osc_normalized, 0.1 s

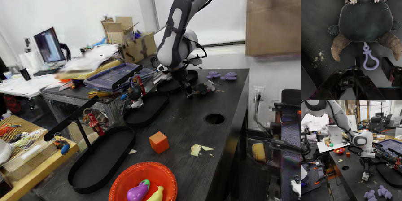R 567 -198 14, -17 -15 -97, -66 75 0, 40. Camera 243 539 449, 54 -70 -46, -84 -50 -22

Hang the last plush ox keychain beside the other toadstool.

[0.000, 0.000, 0.000, 0.005, -0.002, -0.003, 0.09]
